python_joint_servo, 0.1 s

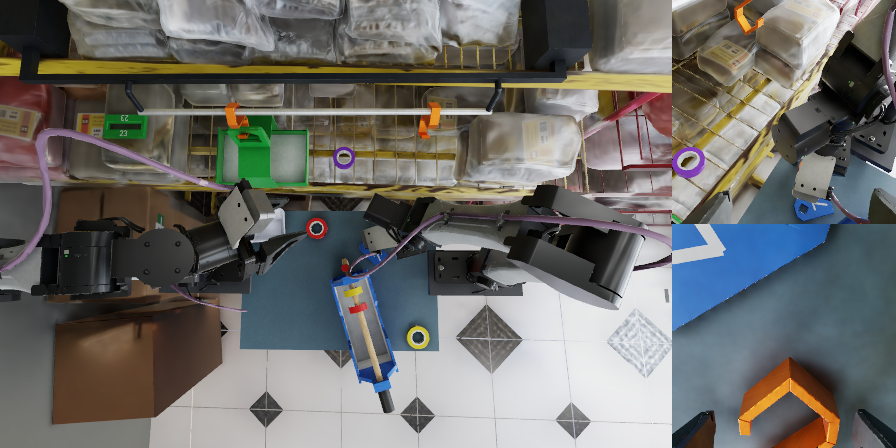R joints 64 91 26 -25 0 -41, 77 -148 -40, 0 -1 -100, 96 27 -1, 57. L joints -87 35 48 -39 -19 -21, 68 73 295, 37 -83 -42, -86 -48 19, 55. Camera 0 -4 775, 13 2 -99, 1 -100 -2
right.servo_j([1.122, 1.596, 0.453, -0.444, 0.001, -0.721])
right.gripper.move(0.057)
left.servo_j([-1.517, 0.618, 0.834, -0.678, -0.333, -0.371])
left.gripper.move(0.055)

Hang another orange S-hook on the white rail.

right.servo_j([1.127, 1.600, 0.451, -0.425, 0.005, -0.707])
right.gripper.move(0.058)
left.gripper.move(0.056)
